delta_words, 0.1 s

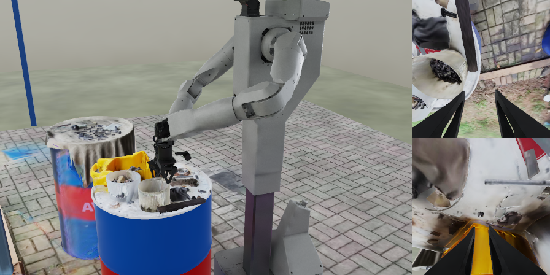R -254 861 1790, -25 95 16, -54 -1 -84, 22. L -164 715 1469, 1 100 0, 32 -1 -95, 49. Base. Camera 900, 0 34 94, 100 0 0

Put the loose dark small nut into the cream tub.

R down 6 away 1 tipaway 0 open 1 L right 4 up 2 near 4 tipaway 0 open 1 B500500500
